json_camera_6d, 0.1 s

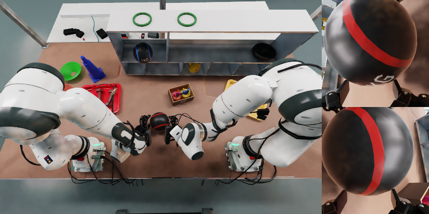R 63 106 902, -34 -39 85, 5 -92 -40, 78. L -79 94 905, 45 -50 74, 2 84 55, 78. Camera 935, -1 -35 -94
{"right": {"position": [0.063, 0.106, 0.902], "rotation": [-0.938, 0.095, -0.333, 0.049, -0.915, -0.400], "gripper": 0.078}, "left": {"position": [-0.079, 0.094, 0.905], "rotation": [0.891, 0.235, -0.389, 0.019, 0.836, 0.548], "gripper": 0.078}}

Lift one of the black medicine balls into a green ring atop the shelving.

{"right": {"position": [0.062, 0.105, 0.901], "rotation": [-0.940, 0.093, -0.329, 0.049, -0.916, -0.399], "gripper": 0.077}, "left": {"position": [-0.079, 0.093, 0.905], "rotation": [0.893, 0.230, -0.387, 0.021, 0.837, 0.546], "gripper": 0.078}}
